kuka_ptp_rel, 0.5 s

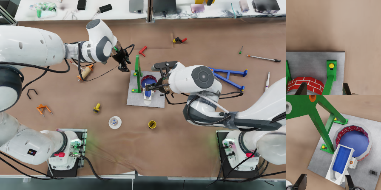R joints 23 -8 39 -142 -6 164 55, 271 -11 240, 28 38 -88, 29 -91 -30, 58. L joints -22 16 -14 -124 -27 146 -98, 462 138 134, -5 -31 -95, 100 -10 -2, 52. Camera -10 28 930, 33 2 -94, 0 -100 -3

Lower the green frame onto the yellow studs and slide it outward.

R: GRIP(58.9)
L: PTP_REL {A1 -1.48, A2 2.86, A3 0.87, A4 1.09, A5 1.35, A6 1.28, A7 -1.22}
L: GRIP(51.6)
